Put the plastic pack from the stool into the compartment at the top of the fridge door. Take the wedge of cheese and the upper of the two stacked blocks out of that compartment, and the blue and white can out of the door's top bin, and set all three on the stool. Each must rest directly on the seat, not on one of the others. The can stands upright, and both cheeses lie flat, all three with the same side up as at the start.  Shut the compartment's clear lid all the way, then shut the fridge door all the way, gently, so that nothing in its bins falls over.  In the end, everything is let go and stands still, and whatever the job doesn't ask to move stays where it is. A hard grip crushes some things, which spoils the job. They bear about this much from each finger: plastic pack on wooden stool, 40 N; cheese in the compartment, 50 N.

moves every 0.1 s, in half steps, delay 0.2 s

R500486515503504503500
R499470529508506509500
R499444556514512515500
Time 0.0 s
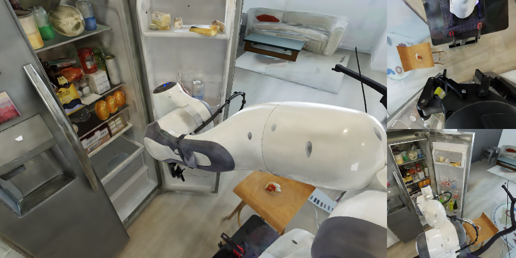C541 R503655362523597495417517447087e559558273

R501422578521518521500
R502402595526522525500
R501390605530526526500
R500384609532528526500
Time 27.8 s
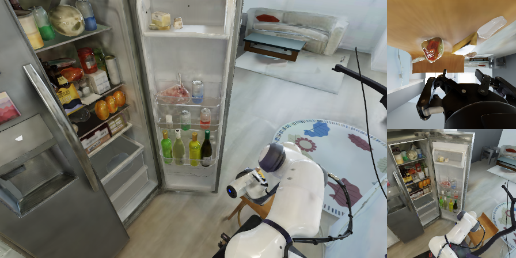C541 R610768450566541563431501573087e584637357

R524492428482510517500
R519494439484508518500
R515494446485506516500
R510492453487506515500
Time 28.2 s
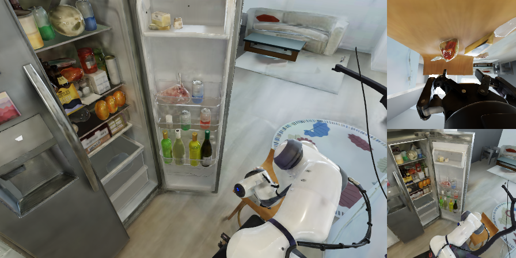C541 R617767440566550556435502576087e593630352

R509492459490506514500e531470474
R502494465491504510500e530476476
R502496465491504510500
R507496464491504510500
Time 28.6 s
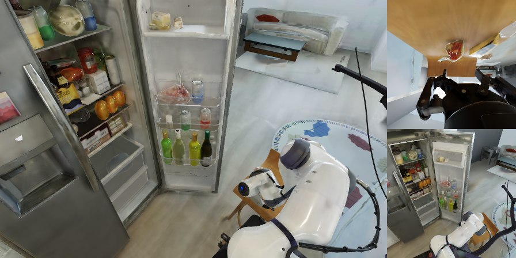C541 R619767437565555553436502577087e596627350

R507496464493504510500
R506496466493504510500
R503494470493502510500
R498494474493502508500e513478485
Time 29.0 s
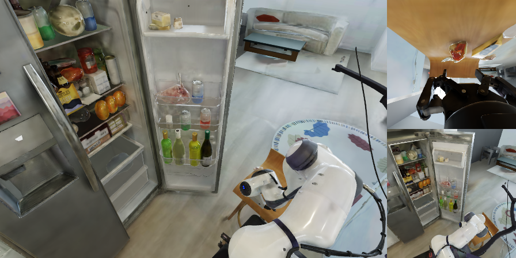C541 R621767434565557551437503578087e599627347

R496494478493502508500e510480486
R494494479495502509500
R496496480496502507500
R496496480496502507500
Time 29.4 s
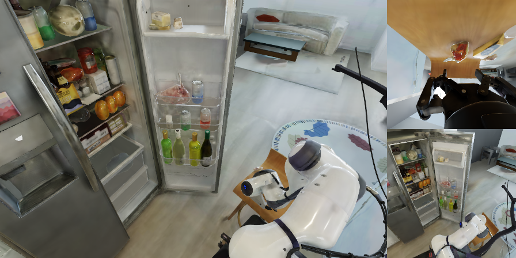C541 R622767433564558550437503578087e601626346

R497496482496502505500
R497494489
R500496494
hold
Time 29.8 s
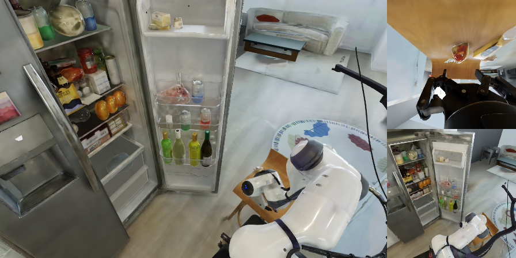C541 R621767431563560549438502578087e601625345

hold
hold
hold
hold
